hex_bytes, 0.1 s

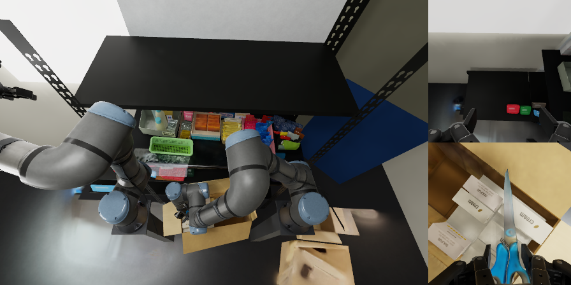R -124 1179 227, 14 98 -12, -68 1 -73, 47. L -747 601 552, 0 88 48, 100 0 0, 88. Camera 1015, 2 86 51, 100 -2 0

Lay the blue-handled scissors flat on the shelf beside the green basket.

800800800800800800E7E800800800800800800000
